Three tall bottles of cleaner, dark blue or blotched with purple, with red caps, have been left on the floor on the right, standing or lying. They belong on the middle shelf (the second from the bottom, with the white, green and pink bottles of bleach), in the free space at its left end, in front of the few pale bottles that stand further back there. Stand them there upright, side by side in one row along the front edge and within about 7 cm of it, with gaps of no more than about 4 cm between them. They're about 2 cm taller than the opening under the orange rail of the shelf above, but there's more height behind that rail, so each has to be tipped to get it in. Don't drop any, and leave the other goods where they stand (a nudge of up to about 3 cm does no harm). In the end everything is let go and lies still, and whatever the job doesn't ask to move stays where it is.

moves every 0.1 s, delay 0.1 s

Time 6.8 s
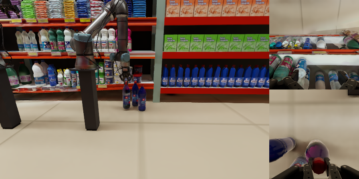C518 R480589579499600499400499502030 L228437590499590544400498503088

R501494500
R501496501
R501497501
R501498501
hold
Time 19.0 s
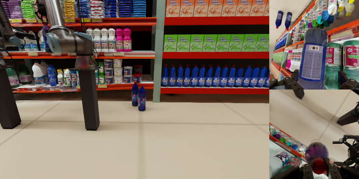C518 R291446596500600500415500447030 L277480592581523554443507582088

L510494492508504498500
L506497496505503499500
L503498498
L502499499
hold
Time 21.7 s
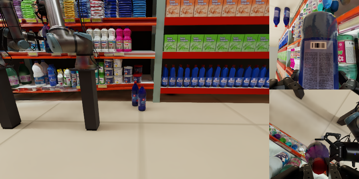C518 R291446596500600500415500447030 L295481600584517552448499585088

L502501502
L501500501500500500460
L500500501500500500460
L500500500500500500460
hold
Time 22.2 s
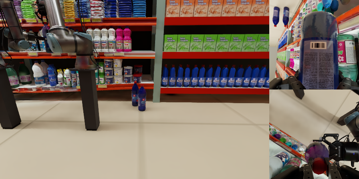C518 R291446596500600500415500447030 L295481600584517552447499585077

R499500499500500500540
R499499499500500500540
R499499500500500500540
R500499500500500500540
R500496499500500500540
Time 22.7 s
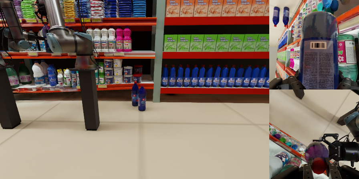C518 R291446596500600500415500447039 L295481600584517552447499585077

R501494498500500499540
R501491497500500499526
R501488497500500499519
R501489497500500499518
R501489497499500499509 L498498499
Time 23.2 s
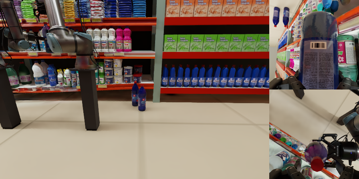C518 R290443595500600501415500447083 L295482600584517552447499585077

R501490498 L496497498
R501491498 L495496497
R501493498 L494495497
R501491498 L491494496
R500488497 L489492495
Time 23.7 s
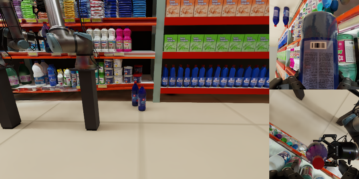C518 R291439595500600500415500447088 L294481599584516552447499585077

R500485497 L487490494
R500483496 L485489493
R500488497 L488491494
R501493498 L492494496
R501497499 L495497498
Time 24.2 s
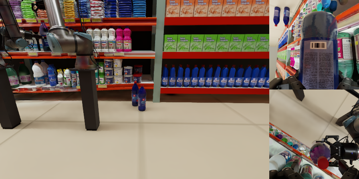C518 R290434594500600500415500447088 L291478598584516552447499585077

L497499499
R500502500
R500503500
R500503500
R500503500
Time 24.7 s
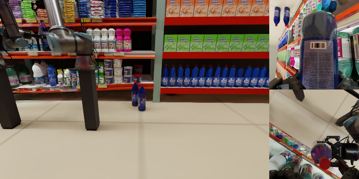C518 R291433593500600500415500447088 L290477597584517552447499585077

R500502500
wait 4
L493501505499497501490
L470505519496490502490
L436512535492479504490
L397519548487468506490
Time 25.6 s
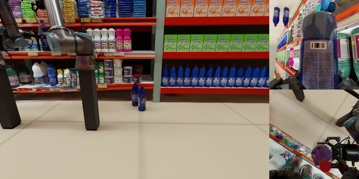C518 R291434593501600499415500447088 L287478599582518554445499583077

L361526551483458508490
L382522539486465506490
L367525528484462506490
L364526515483463505490
L392521508487471504490
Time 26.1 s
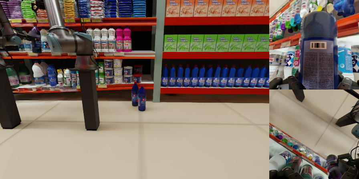C518 R290434593501600500415500447088 L253484611557532576419505558077

L397520499487472503490
L419515495490478502490
L443511495493484502490
L464507496495490501490
L480504497497495501490
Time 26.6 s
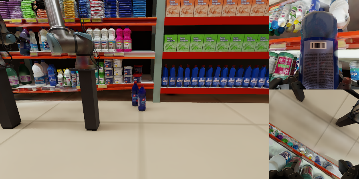C518 R290434593501600500415500447088 L224490611534543584406508534077

L490502498
L495501499
L498500500
hold
hold
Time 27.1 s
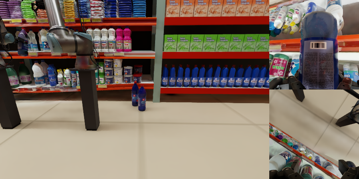C518 R291434593500600500415500447088 L221491611531546584405508530077

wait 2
L501500506498500500490
L501500511496500500490
L502500516493500500490
L502500519492500500490
L502501520491500500490
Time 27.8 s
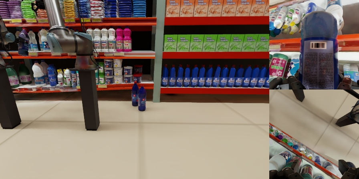C518 R291434593500600500415500447088 L221490613531548582405509530077

L502501521490500500490
L501500521491500500490
L501499522491500500490
L501498522492500500490
L501497522493500500490
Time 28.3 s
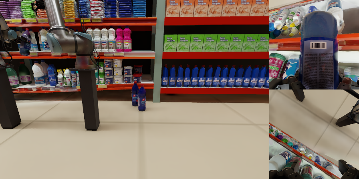C518 R291434593500600500415500447088 L221490619531555577405512529077

L501496521494500500490
L502495521494500500490
L502493521495500500490
L502492520496500500490
L501489519497500500490
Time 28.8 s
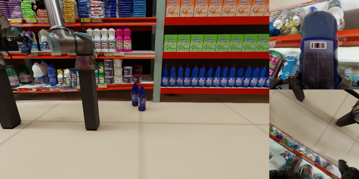C518 R291434593500600500415500447088 L221489626531560574405514528077

L501487518
L501486517
L501485516
L501484516
L501484516
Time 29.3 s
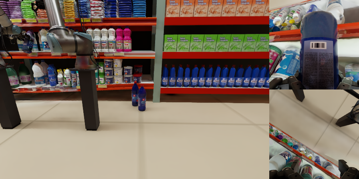C518 R291434593500600500415500447088 L221485631531562572405515528077

L501484516
L501484517
L501485517501499500490
L501486518503499500490
L501488519506499500490
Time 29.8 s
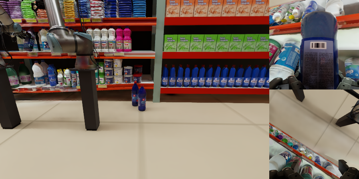C518 R291434593500600500415500447088 L221481636531562573405515528077

L501491520509500499490
L501494517509500499490
L501496516510500499490
L501497516511500499490
L501497514510500500490
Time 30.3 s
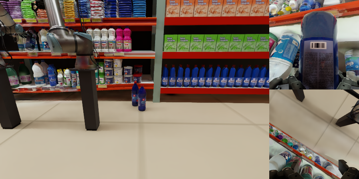C518 R291434593500600500415500447088 L222478641531555577405513529077

L501497514511500500490
L501498513510500500490
L501498513510500499490
L501499511509500499490
L501499511509500499490
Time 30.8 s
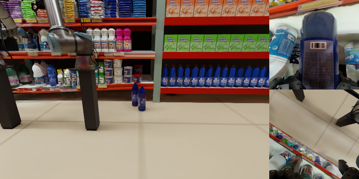C518 R291434593500600500415500447088 L221477645531547583405509530077

L501500510509500499490
L501500509509500500490
L500500509509500500490
L500500508508500500490
L500501506506500500490
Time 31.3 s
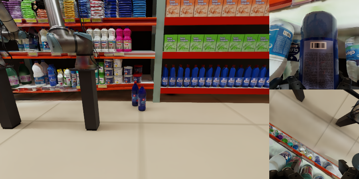C518 R291434593500600500415500447088 L222476648531538587405507531077

L501502505507500499490
L501503504507500499490
L501503504508500499490
L500503504508500499490
L500503503508500500490
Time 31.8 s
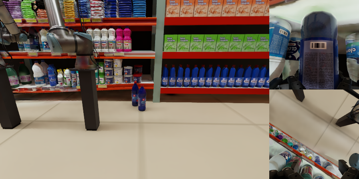C518 R291434593500600500415500447088 L222477650531532590405505531077

L500503503506500500490
L500503501506500500490
L500504501505500500490
L500504500505500499490
L500504500506500499490
